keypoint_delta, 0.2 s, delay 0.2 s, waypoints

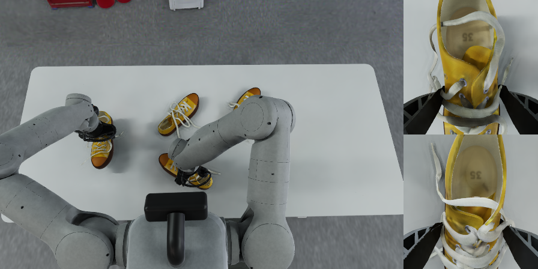R -30 1113 240, 1 100 0, -47 0 -88, 78. L -381 1088 376, 1 100 0, 100 -1 3, 76. Camera 1157, 2 94 34, 100 -2 0

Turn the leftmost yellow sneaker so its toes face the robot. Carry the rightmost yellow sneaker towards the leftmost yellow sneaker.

R500510499480500464518500536 L499521503456501502539500502
